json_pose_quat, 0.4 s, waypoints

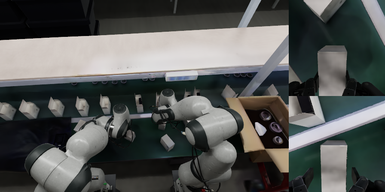R 428 -177 90, -1 0 -100, -34 -94 0, 76. L 319 94 135, 1 0 -100, 85 -52 1, 48. Camera -136 -19 1272, 55 -2 -83, -6 -100 -2
{"right": {"position": [0.428, -0.177, 0.090], "rotation": [0.001, -0.985, 0.173, 0.003], "gripper": 0.076}, "left": {"position": [0.319, 0.094, 0.135], "rotation": [0.002, 0.872, 0.490, 0.004], "gripper": 0.048}}

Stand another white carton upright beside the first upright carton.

{"right": {"position": [0.428, -0.181, 0.078], "rotation": [0.001, -0.984, 0.177, 0.001]}, "left": {"position": [0.352, 0.052, 0.127], "rotation": [0.004, 0.986, 0.165, -0.002]}}
